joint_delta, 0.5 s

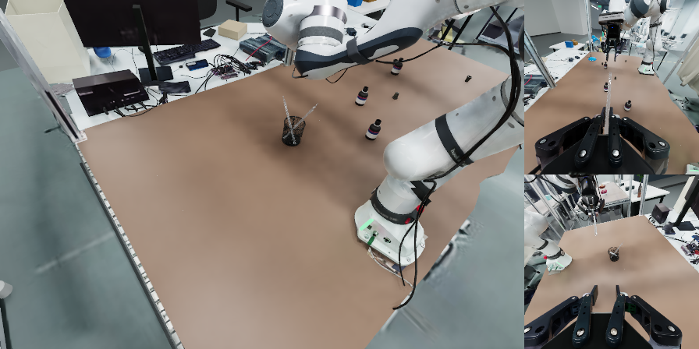R joints 6 19 47 -104 29 148 -52, 441 81 362, -1 69 -72, 98 -13 -14, 40. L joints -19 -22 30 -140 -48 104 111, 416 415 373, 1 -85 -53, -99 -7 9, 9. Camera -57 1143 755, 46 -46 -76, -63 -77 8

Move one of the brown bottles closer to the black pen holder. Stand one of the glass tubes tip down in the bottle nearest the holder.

R427500607501653551326501 L469526538484394462604491
